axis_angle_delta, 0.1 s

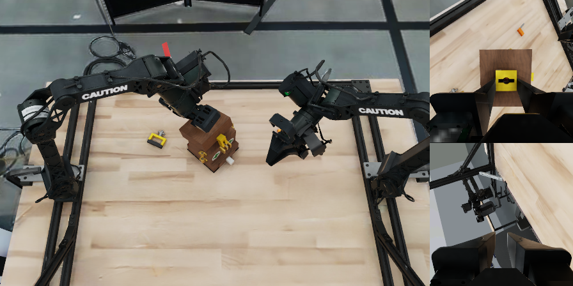R 23 -115 197, -69 66 -29, 0 -41 -91, 14. L 148 64 174, -4 -42 -91, -64 -68 35, 36. Camera -309 19 1022, 42 1 -91, -1 -100 -1

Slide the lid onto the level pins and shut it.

right position: 0.0 0.0 0.0; gripper: 1.4
left position: 0.3 -0.2 0.0; rotation: 0.43 0.23 -0.87 0.2; gripper: 0.0
